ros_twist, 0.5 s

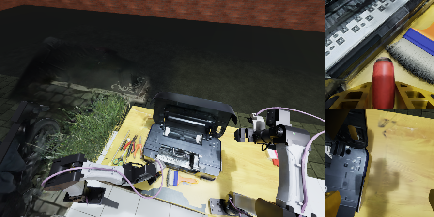R 270 -443 322, 47 -1 -88, 1 -100 2, 94. L 144 -5 67, 40 -58 -71, -82 -57 1, 21. Camera -86 -23 904, 65 3 -76, 7 -100 3

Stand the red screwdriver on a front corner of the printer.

right_twist: {linear: {x: 0.000, y: 0.000, z: 0.000}, angular: {x: 0.00, y: 0.00, z: 0.00}}
right_gripper: {position: 0.094}
left_twist: {linear: {x: 0.043, y: -0.001, z: 0.156}, angular: {x: -0.04, y: 0.59, z: 0.37}}
left_gripper: {position: 0.000}
